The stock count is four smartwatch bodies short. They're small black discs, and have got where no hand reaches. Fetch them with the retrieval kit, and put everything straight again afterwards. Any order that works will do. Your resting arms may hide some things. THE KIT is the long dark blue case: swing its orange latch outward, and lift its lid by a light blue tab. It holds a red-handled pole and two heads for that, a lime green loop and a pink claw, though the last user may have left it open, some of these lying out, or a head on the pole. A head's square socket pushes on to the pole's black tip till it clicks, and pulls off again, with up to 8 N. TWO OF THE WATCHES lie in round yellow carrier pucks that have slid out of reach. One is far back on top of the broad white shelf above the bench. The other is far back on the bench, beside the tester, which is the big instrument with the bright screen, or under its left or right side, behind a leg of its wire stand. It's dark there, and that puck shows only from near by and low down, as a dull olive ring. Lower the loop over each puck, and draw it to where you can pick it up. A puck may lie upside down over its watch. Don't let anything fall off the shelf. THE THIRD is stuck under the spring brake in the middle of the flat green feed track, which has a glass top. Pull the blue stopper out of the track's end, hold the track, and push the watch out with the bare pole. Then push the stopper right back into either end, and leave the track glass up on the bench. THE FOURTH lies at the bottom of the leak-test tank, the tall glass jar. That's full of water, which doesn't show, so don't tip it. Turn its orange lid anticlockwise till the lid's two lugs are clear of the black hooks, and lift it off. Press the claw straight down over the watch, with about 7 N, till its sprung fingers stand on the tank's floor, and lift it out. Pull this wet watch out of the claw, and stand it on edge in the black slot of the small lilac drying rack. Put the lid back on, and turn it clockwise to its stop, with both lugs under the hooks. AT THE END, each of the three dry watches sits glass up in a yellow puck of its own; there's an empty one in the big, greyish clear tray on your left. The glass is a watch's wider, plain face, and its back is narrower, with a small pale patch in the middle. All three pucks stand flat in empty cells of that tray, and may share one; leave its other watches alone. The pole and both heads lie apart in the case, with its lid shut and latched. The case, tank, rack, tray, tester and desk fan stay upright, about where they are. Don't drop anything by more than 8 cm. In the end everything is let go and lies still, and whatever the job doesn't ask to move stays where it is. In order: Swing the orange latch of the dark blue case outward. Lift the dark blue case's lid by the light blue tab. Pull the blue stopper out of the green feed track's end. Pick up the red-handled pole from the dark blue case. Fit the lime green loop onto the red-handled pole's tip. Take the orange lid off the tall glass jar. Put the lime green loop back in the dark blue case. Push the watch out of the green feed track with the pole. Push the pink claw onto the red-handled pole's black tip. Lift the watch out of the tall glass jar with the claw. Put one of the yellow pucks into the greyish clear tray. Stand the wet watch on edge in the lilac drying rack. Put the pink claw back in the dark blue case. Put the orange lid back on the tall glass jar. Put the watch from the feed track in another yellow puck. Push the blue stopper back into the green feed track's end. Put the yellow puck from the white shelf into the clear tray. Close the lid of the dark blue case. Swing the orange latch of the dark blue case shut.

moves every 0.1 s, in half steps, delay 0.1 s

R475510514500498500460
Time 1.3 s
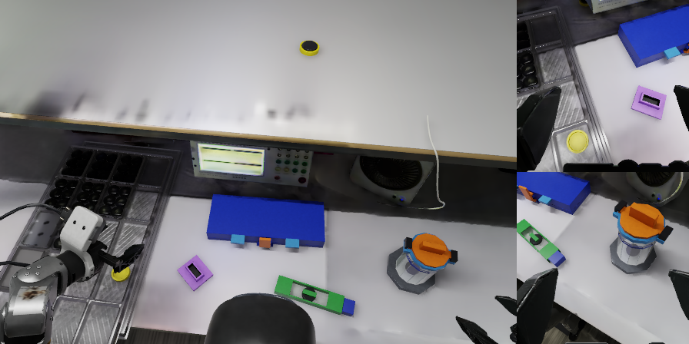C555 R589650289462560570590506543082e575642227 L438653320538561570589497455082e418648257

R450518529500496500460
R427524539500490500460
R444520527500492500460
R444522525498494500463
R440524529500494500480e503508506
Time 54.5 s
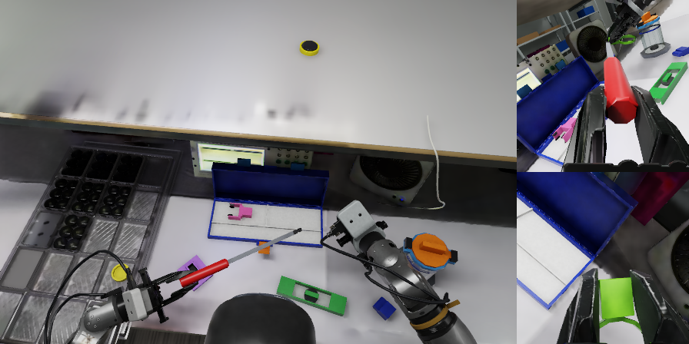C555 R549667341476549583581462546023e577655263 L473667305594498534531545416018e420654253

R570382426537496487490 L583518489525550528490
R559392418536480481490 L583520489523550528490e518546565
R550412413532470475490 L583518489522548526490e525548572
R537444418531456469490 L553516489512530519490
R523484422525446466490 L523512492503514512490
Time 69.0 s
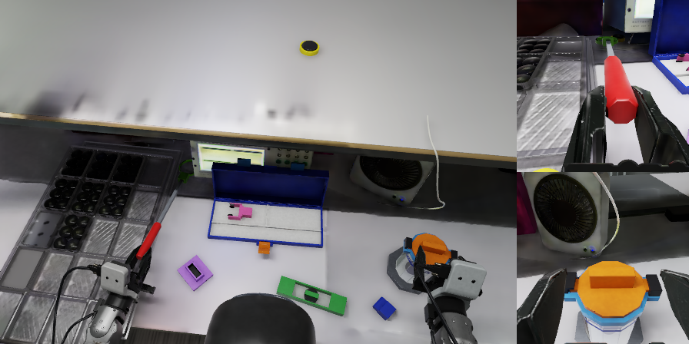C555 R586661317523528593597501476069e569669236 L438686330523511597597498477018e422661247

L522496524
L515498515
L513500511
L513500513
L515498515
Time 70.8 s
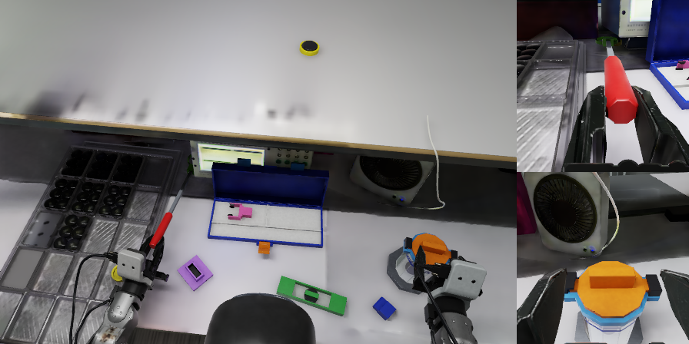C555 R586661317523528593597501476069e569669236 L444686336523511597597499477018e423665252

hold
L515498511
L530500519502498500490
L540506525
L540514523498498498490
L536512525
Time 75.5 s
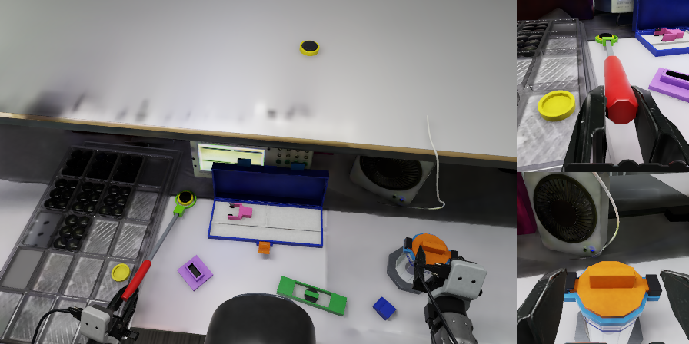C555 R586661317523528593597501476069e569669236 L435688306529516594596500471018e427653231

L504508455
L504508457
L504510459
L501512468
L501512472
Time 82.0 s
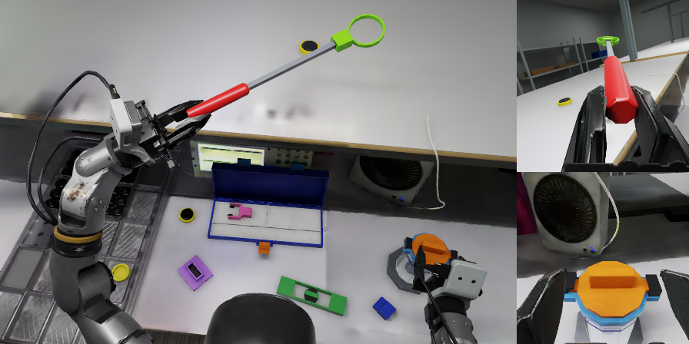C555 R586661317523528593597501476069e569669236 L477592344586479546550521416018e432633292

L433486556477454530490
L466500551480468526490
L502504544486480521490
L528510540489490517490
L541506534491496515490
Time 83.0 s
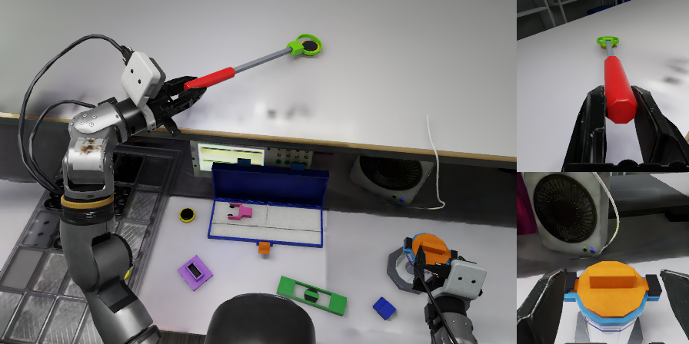C555 R586661317523528593597501476069e569669236 L476597360574511566564518425018e442620296

L503468488510502499490
L503474490508502499490
L503486494
L502492496
L502496498
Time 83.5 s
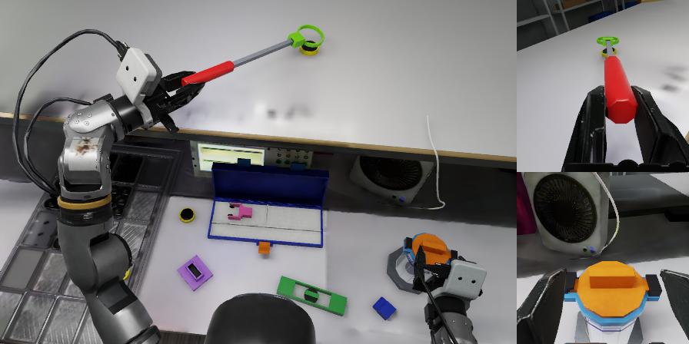C555 R586661317523528593597501476069e569669236 L476594359575508566564521426018e443618295

hold
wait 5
L510502503496500502490
L519504506495498507490
L515522509494498505490
L503536508494498503490
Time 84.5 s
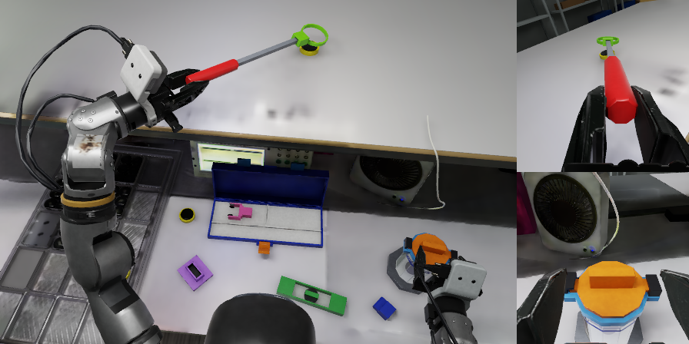C555 R586661317523528593597501476069e569669236 L478594359574511566563522426018e443618295

L502530500
L502512496
L500510496
L492508503
L486504505
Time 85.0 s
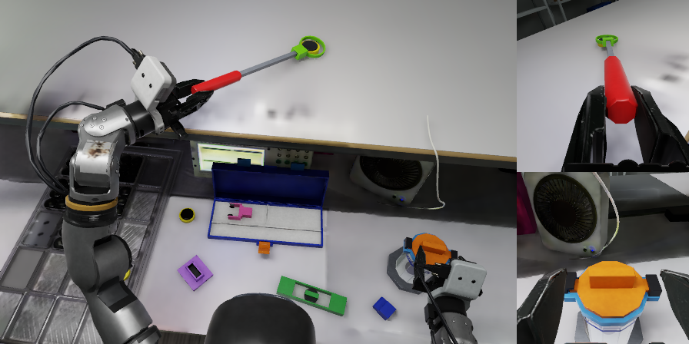C555 R586661317523528593597501476069e569669236 L478599360574512566563522425018e442621296

L489502507
L491506507495498494490
L491506507491496491490
L494508505485496485490
L492512505478496480490
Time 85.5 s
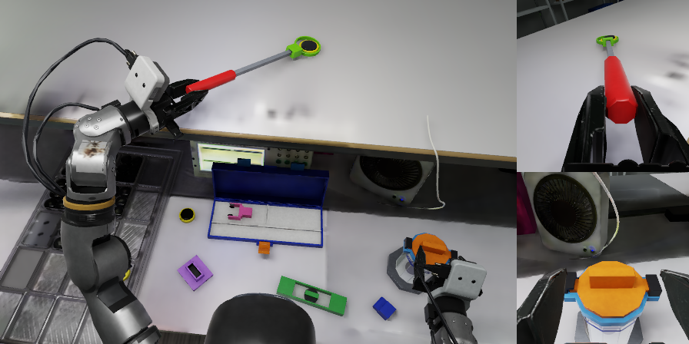C555 R586661317523528593597501476069e569669236 L476600361574512567565516426018e441621296

L496510502482498483490
L498508502489498491490
L500506502496500496490
L500506502
L500506500
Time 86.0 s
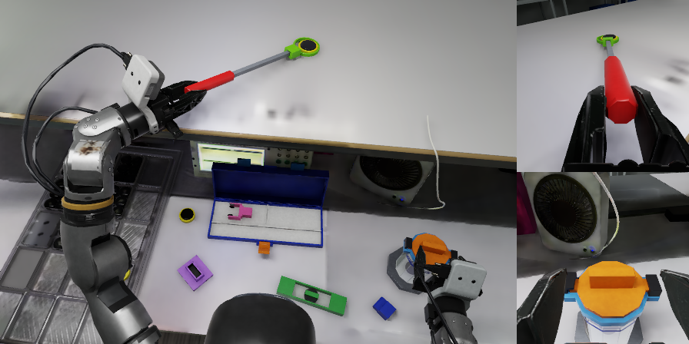C555 R586661317523528593597501476069e569669236 L475600361573511567567508426018e441621296

L500506500
L500504500
hold
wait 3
L493504489496498498490
L488504477494498497490
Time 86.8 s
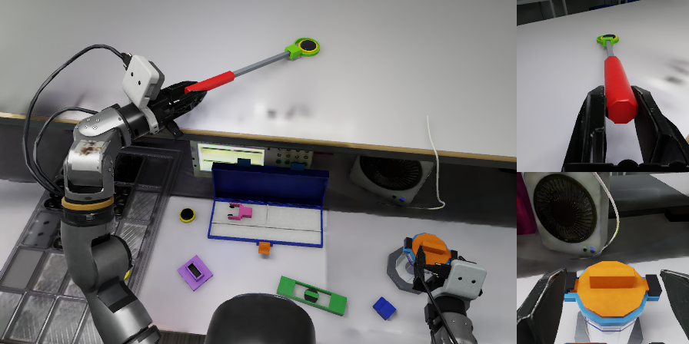C555 R586661317523528593597501476069e569669236 L475600361573511567567506426018e440622295

L485504467494498497490
L489502463493500495490
L488502461494502497490
L486500457496502496490
L480502456
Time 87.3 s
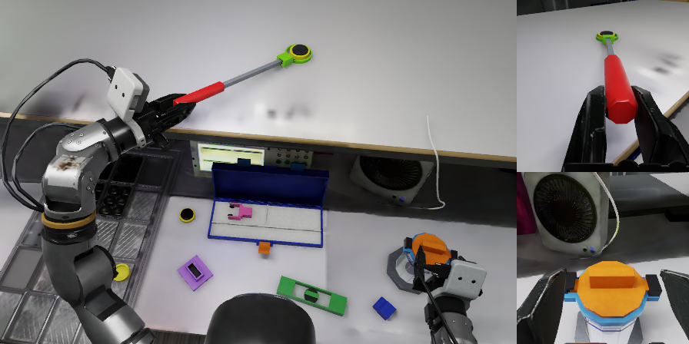C555 R586661317523528593597501476069e569669236 L471601353573512568568500427018e434624291

L478502452
L473502450
L471502448
L471502446
L473502448
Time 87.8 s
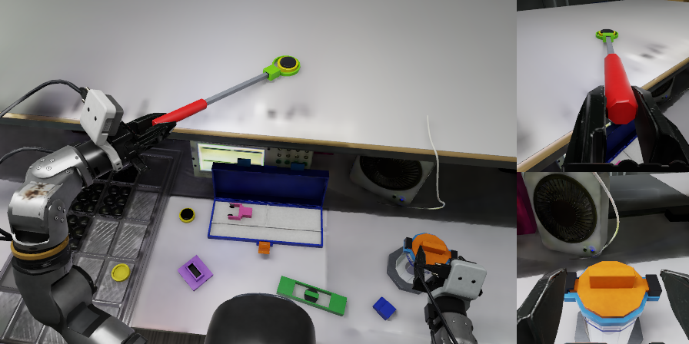C555 R586661317523528593597501476069e569669236 L463602343572512568569500427018e428627283

L471502446
L471502448
L473504448
L471502448
L471504448502502498490
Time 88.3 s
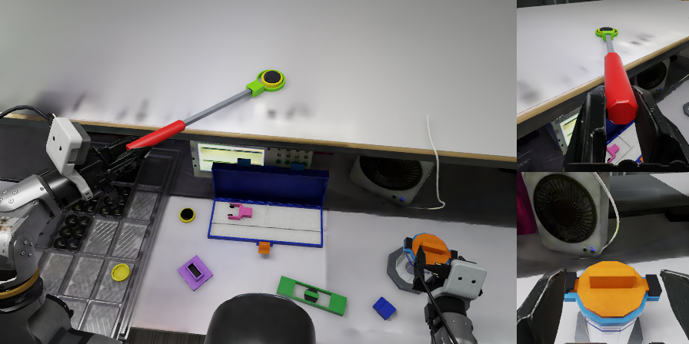C555 R586661317523528593597501476069e569669236 L456603332572512568569499427018e423627271

L471506450
L473506450506504495490
L476512454505506493490e511484417
L476510460505504493490
L475510466501504494490
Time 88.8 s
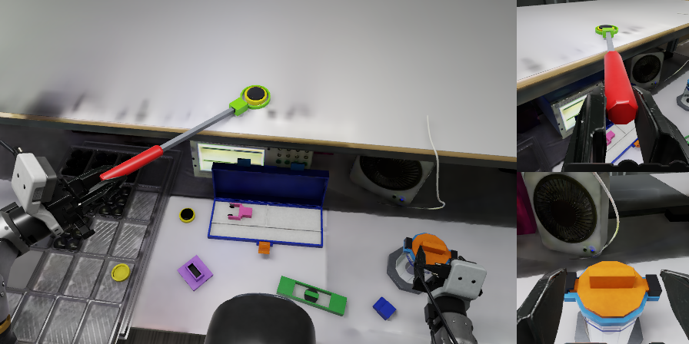C555 R586661317523528593597501476069e569669236 L449606320573510568568499427018e423626255

L477504470
L475502472
L478502484
L477506490
L479506492
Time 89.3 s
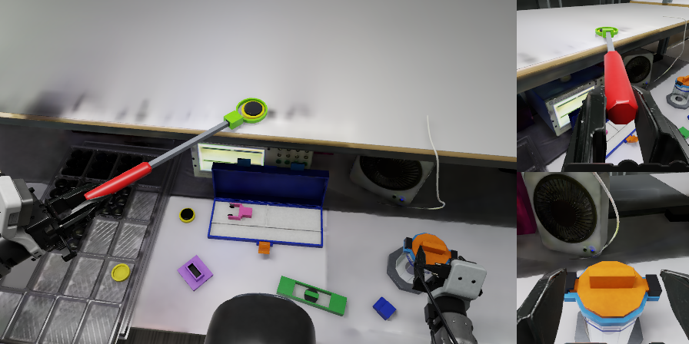C555 R586661317523528593597501476069e569669236 L446606314575508566566499425018e423627250

L481502490
L481504490
L484504495
L488504499
L490504505
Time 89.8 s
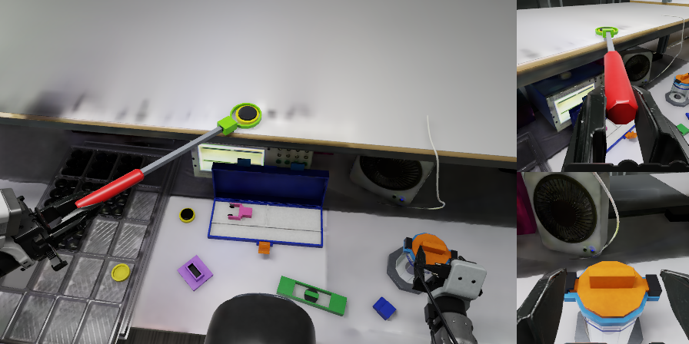C555 R586661317523528593597501476069e569669236 L444606312575508566566499425018e423629250

L497498508
L499494512
L499494510e495508514
L497496506e495508512
L494502505
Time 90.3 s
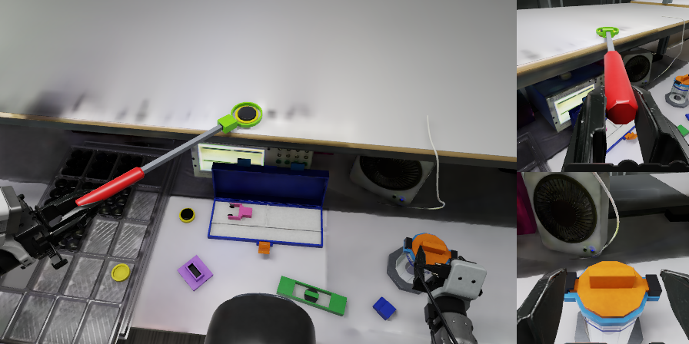C555 R586661317523528593597501476069e569669236 L445604312575506566566500425018e422629251

L493510509496494502490
L495504507
L495502507
L496500504
L498498502
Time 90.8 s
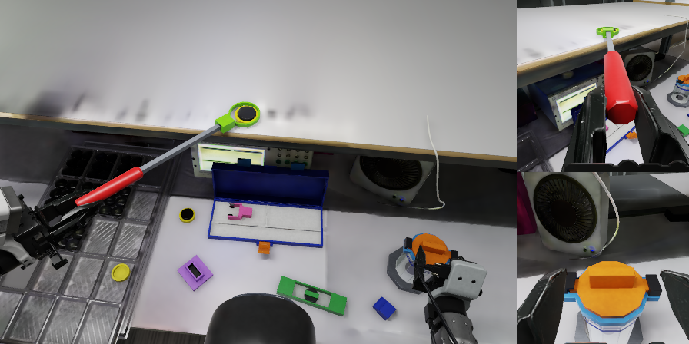C555 R586661317523528593597501476069e569669236 L444606313574508567567499426018e422630252

L498500502
hold
hold
hold
hold
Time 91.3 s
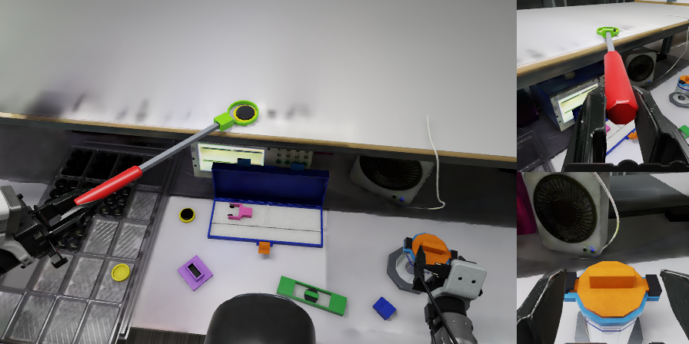C555 R586661317523528593597501476069e570669237 L444606313573508568568499427018e422630252

R505506516500502500495
R509514531500502500495
R512520541
R513522537
R510516525
R506516520
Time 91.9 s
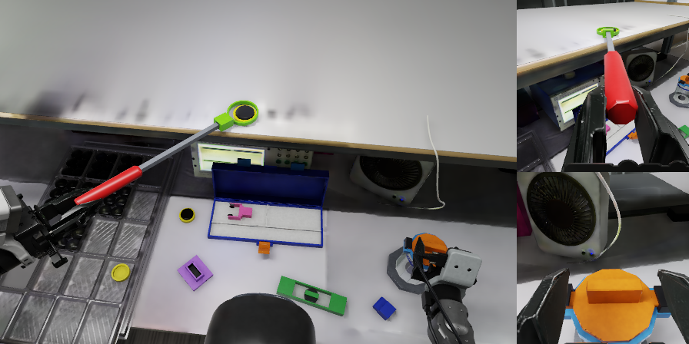C555 R588664324523529593597502475065e570670241 L444606313573508568568499427018e422630252

R503514516
R503514514
R501508508
R501508506
R498506504
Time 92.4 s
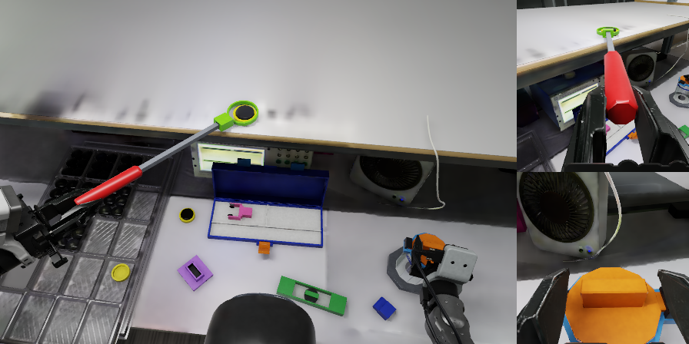C555 R588668326524529593597501475065e570671242 L444606313573508568568499427018e422630252

R498508502
R498510502
R500512502
R500508502
R500504500
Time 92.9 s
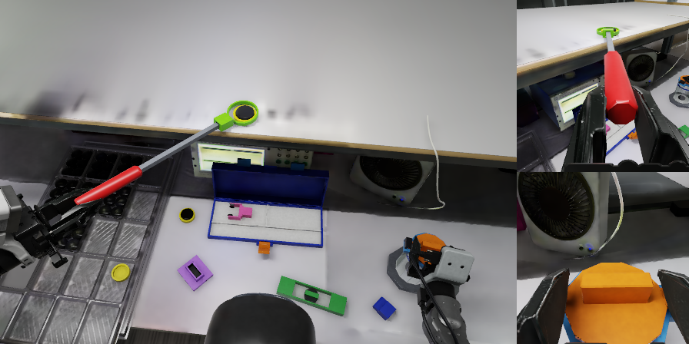C555 R588670326524529593597501475065e569671242 L444606313573508568568499427018e422630252

hold
R500500500500500500460
R500500500500500500460
R498500502500500500460
R498500502500500500460
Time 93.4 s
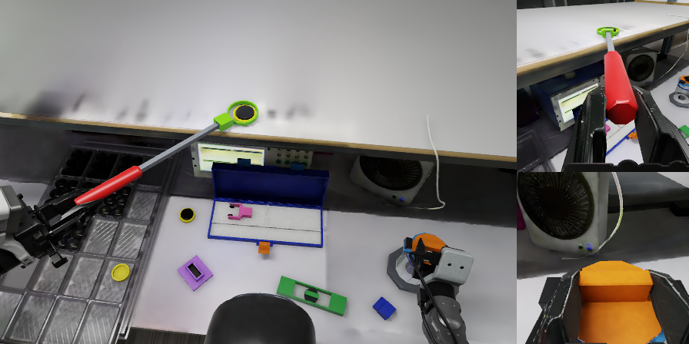C555 R588670326524529593597501475046e569671242 L444606313573508568568499427018e422630252

R498500500500500500460
R498500500500500500460
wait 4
R498500500500484500490
R498500500500470500490
R496500500500458500490
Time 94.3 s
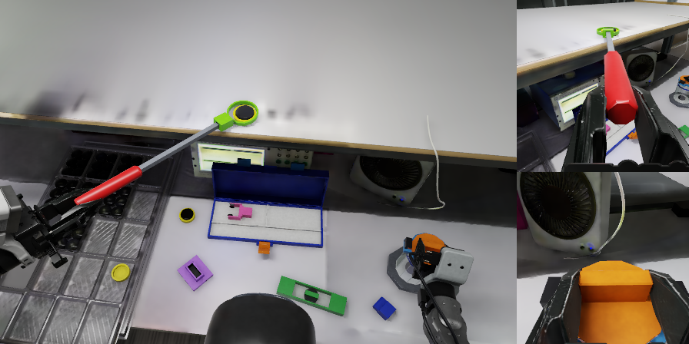C555 R588670326517529594598501482046e570670242 L444606313573508568568499427018e422630252

R498500500500458500490
R498500500500456500490
R496498500500456502490
R498498498500456502490
R498500498502456500490
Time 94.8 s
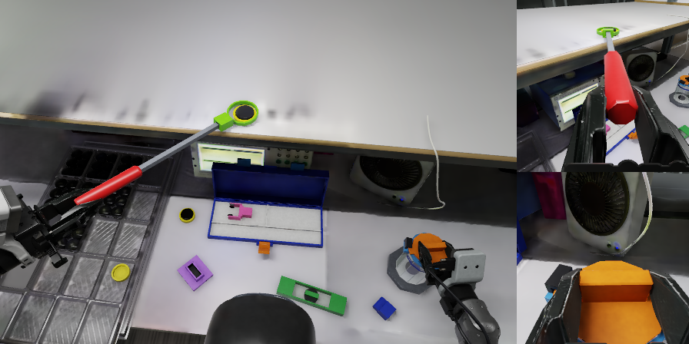C555 R588670326486529595599501514046e574665242 L444606313573508568568499427018e422630252

R498500498502456500490
R498500496502456500490
R500500496500472500490
R500500496500486500490
hold
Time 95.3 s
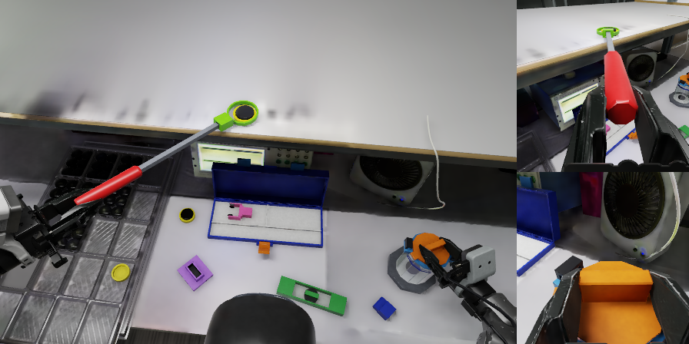C555 R588670327463528589592501539046e576662247 L444606313573508568568499427018e422630252

hold
hold
hold
hold
hold
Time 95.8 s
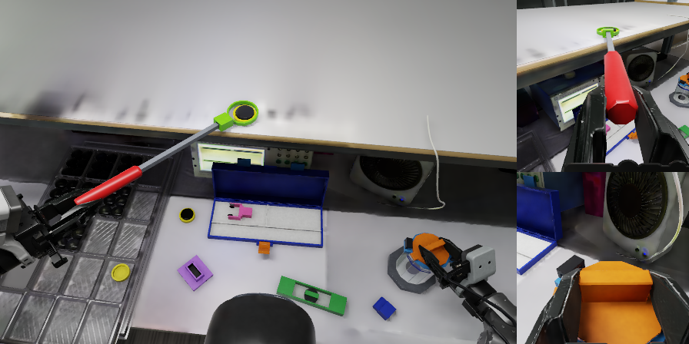C555 R588670326462528588592501540046e577661247 L444606313573508568568499427018e422630252

R502486500 L500490502504500496490
R502472500 L502480502505500493490
R500460500 L502472502509502491490
R498450502 L506468499509504489490
R507442471507510511490 L506466499511504489490
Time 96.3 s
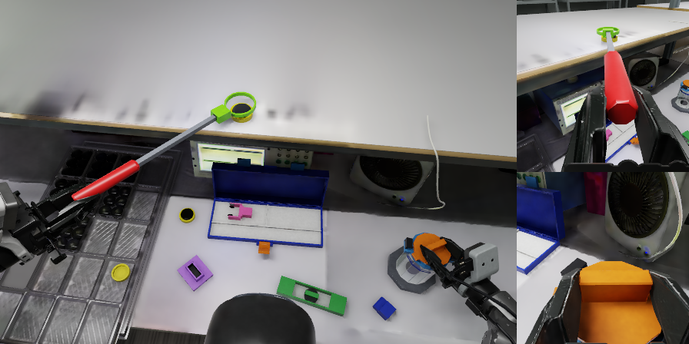C555 R587667326461530587592503540046e577660244 L443603314572504569569499428018e422629254

R519440438508518523490 L508466499511504489490
R522458408510526527490 L526464494512514503490
R519470398512528525490 L543460488514524519490
R512510405511526509490 L567462490517536529490
R503538419509522493490 L571462490519538530490
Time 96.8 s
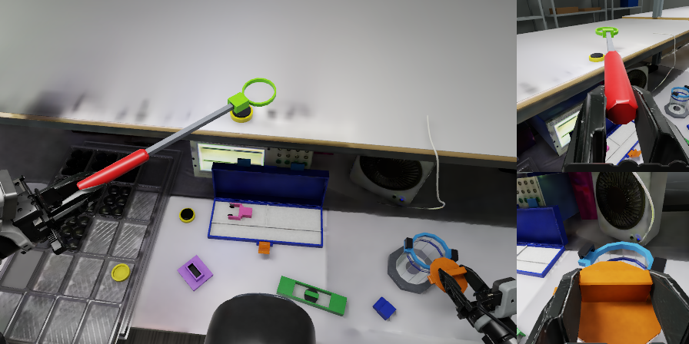C555 R591665306473524593595521522046e571661231 L451596314581503558558509419018e422628262

R507572443504524478490 L587476508521544514490
R516594458498528472490 L597492529520546500490
R540596494495536470490 L596514540517548482490
R560594519494544472490 L601516529524556472490
R557584527494536480490 L577536511526558474490e506536540
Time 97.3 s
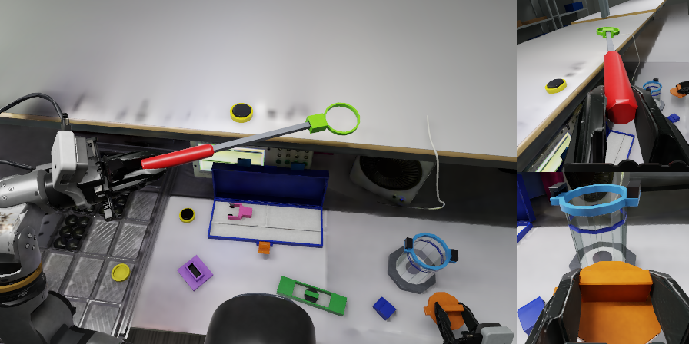C555 R596684300499526596600507499046e560670225 L471599322596500526526518405018e424630278

R538582517495524488490 L557538487532560477490e510538541
R518564504497512492490 L535562467535552491490
R508552497500506496490 L527586463532546499490
R502526496 L524594456537526509490
R502510498 L532602457537512513490
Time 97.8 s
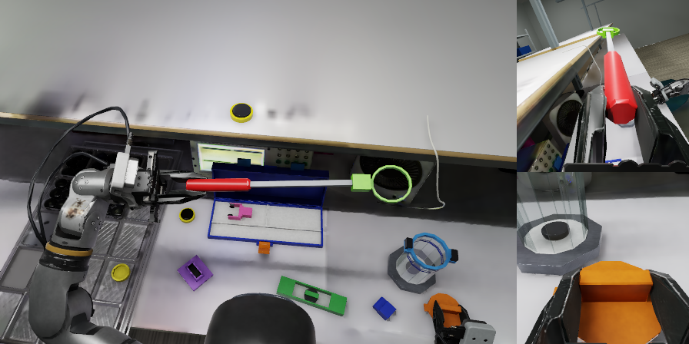C555 R601698303511529595599503488046e558676231 L480618320599491490494534406018e424639282

L539604460536494517490
L543598464535484515490
L547596466536476517490
L549596467536472517490e486504459
L534556477527484510490e492506477
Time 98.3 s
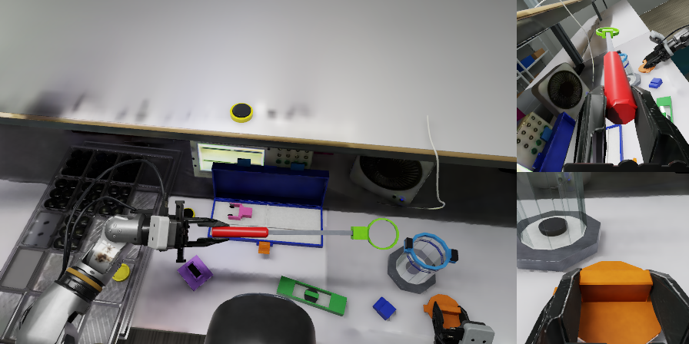C555 R601698303511528595599502488046e558677232 L488646315599508506502548412018e421643275

L521508484522496502490
R498498500500500498519 L510476495516502497490
R498498500500500498519 L504486496506502499490
R498498500500500498516 L502488498
L504488498
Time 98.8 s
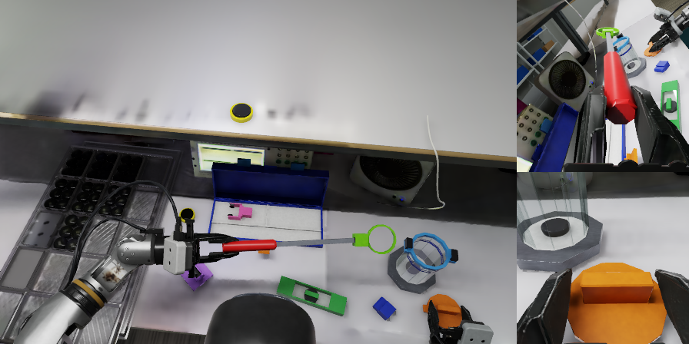C555 R601698303511528595599501488063e558677232 L490649313599509509502555416018e420643272

L502490498
L502494500
L500496502
hold
hold
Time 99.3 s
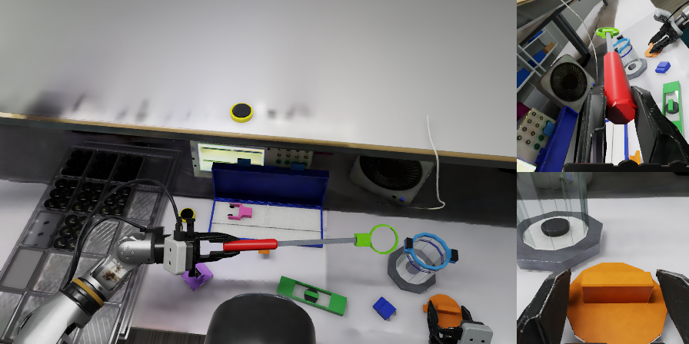C555 R601698303511528595599501488063e558676231 L490648313599509508502556417018e421644273

hold
hold
R500480500 L521512532511480489490
R500460500 L542526565522462480490
R500444500 L552558562537452485490
R502434502 L548580544544450494490
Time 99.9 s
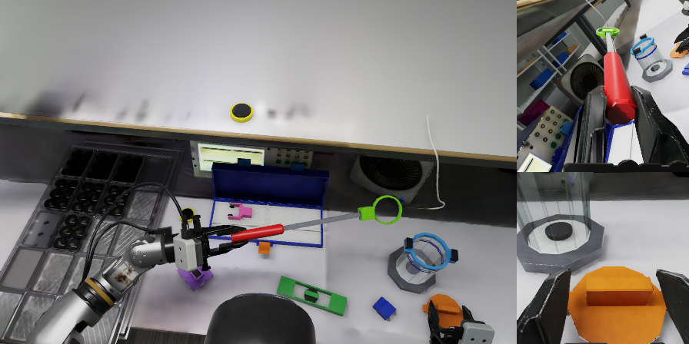C555 R600693302511529595599500489063e556676229 L496650322596496527524562425018e423653274

R472428480521510508492 L545600510551456509490
R446422461539518515492 L547606486556462517490
R424412463549518530495 L553606461557468529490e531582465
R420398483549510536500 L559602446555472535490e538582458
R420402509540496547500 L541560460539482527490
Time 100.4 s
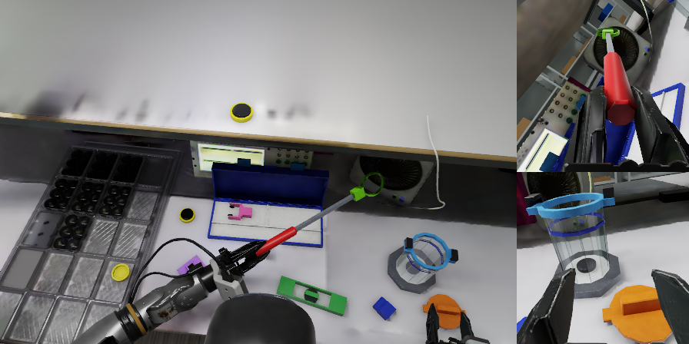C555 R589678296519508598596519480056e547675221 L506674321585493553532586460018e428669273

R424418523531488553500 L522522476523494514490
R429430540523480558500 L509500485510502503490
R434440548518476563500 L509498485
R435448560514476565500 L509496485
R436454566512476565500 L509498487
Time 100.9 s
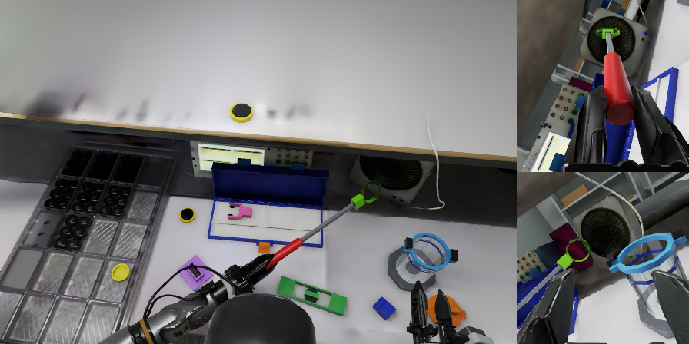C555 R576663304508495600581559497056e546676223 L508677319583493555527592470018e431674270

R433472580504486566500 L507496489
R430488595496496567500 L505498491
R429514605485512562500 L503496494
R434534610479522556500 L502498498
R440556610468532543500
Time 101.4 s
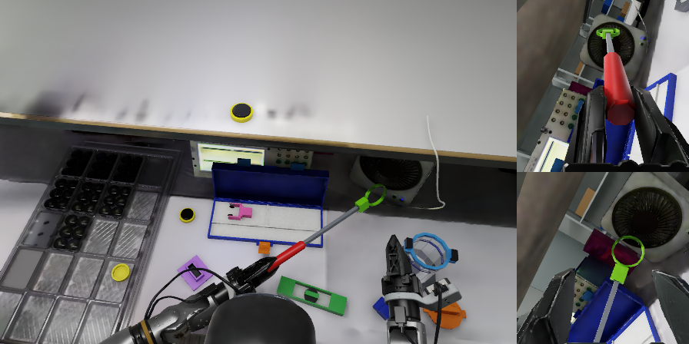C555 R563660325512499599545589495056e547684241 L509677318584492554527592471018e431674270

R460548572474522522500e447512585 Le500500498
R477530532482510506500e485502531 Le500500498
R489512507494500497500e514498499 Le500500498
R486500505e520498498 Le500500500
R472522545487512511500
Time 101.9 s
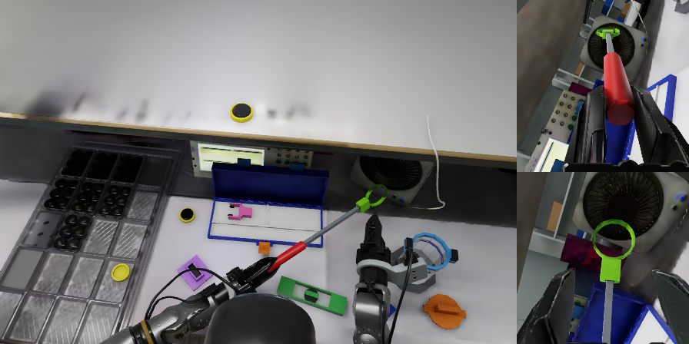C555 R559666333524512596535591480056e540687255 L509677318584492554528592471018e431674270

R470520545489512513500
R479514530493508507500
R494508505
R492500503
R492498503
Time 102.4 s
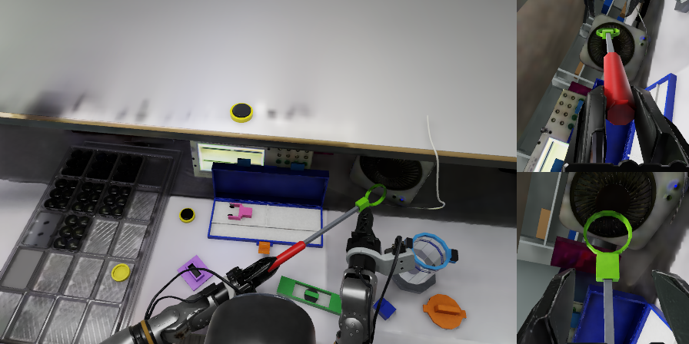C555 R557668338529519594528592473056e538687259 L509677318584492554527592471018e431674270

R490496503
R492496503
R496496502
hold
hold
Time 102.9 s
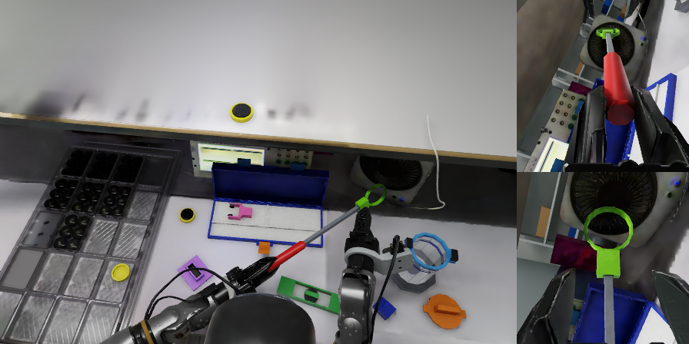C555 R556668338528519594529592473056e538687259 L509677318584492554527592471018e431674270

hold
Re508500499 Le500500498
R496506518
R491510531498498502500
R491512531
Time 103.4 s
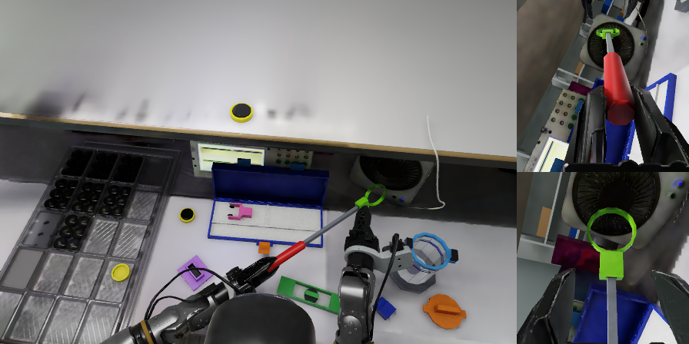C555 R555668341527518594529592474056e539686261 L508677318584492554527592471018e431674270

R496512526
R499508516e503498510 Le500500500
R499508516
R499506516
R499504516
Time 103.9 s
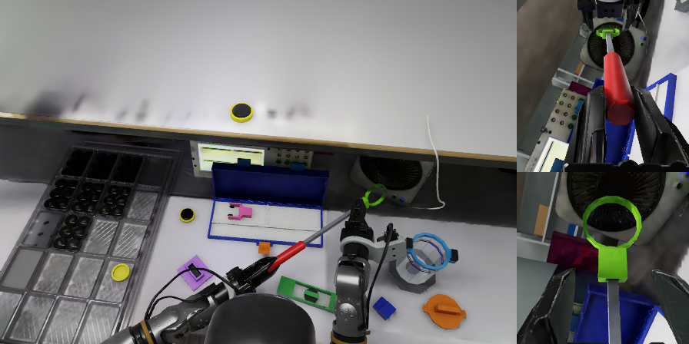C555 R554670345527520594528592473056e539686264 L508677318584492554527592471018e431674270

R501502514
R505502512
R505502514
R507502513
R507500513
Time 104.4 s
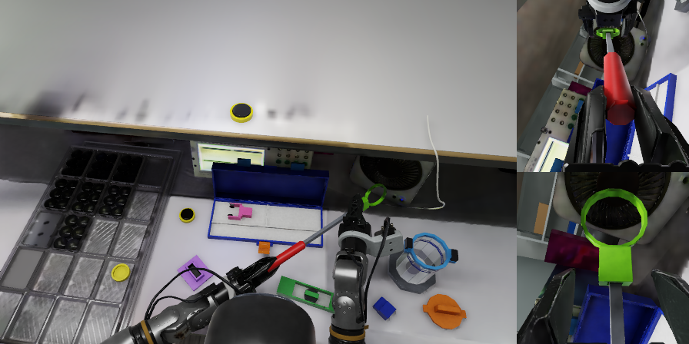C555 R554671348526520594528592473056e539685266 L508677318584492554527592471018e431674270

R507500507
R506498503
R504498502
R502498502502500502460
R502496500502500502460
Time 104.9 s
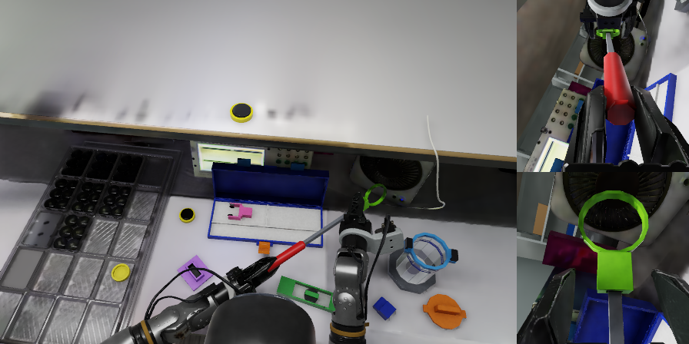C555 R555672349527520594529592472042e539685267 L508677318584492554527592471018e431674270

R502496500502500502460
R500496500500500502477
R500496500500500500479
R500498500500500500479
R500498500502500500479
